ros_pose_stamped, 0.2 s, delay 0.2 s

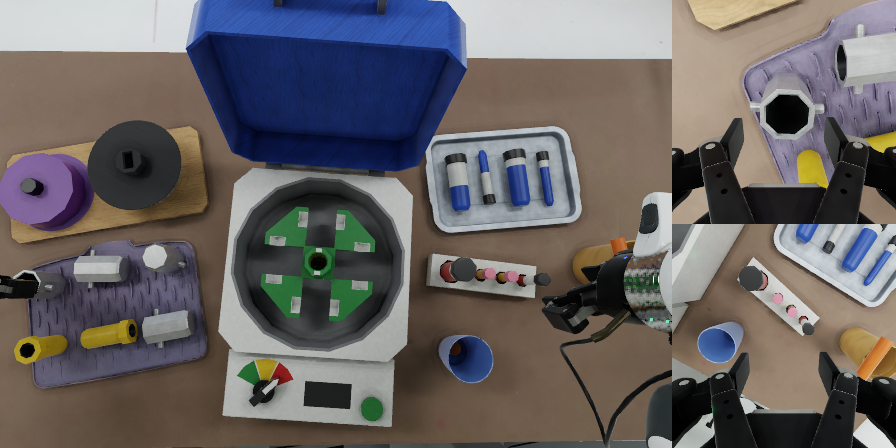R 448 -318 271, 0 0 -100, 56 -83 0, 67. L 455 537 110, -1 0 -100, -12 -99 0, 67. Camera 444 9 851, 16 -2 -99, 0 -100 2
right_pose: {position: {x: 0.4481, y: -0.3176, z: 0.2710}, orientation: {x: -0.956, y: -0.294, z: 0.000, w: 0.000}}
right_gripper: {position: 0.0671}
left_pose: {position: {x: 0.4547, y: 0.5369, z: 0.1100}, orientation: {x: -0.998, y: 0.062, z: 0.003, w: 0.001}}
left_gripper: {position: 0.0672}

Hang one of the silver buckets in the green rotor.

right_pose: {position: {x: 0.4481, y: -0.3177, z: 0.2711}, orientation: {x: -0.956, y: -0.294, z: 0.000, w: 0.000}}
right_gripper: {position: 0.0668}
left_pose: {position: {x: 0.4554, y: 0.5338, z: 0.1089}, orientation: {x: -0.998, y: 0.064, z: 0.003, w: 0.002}}
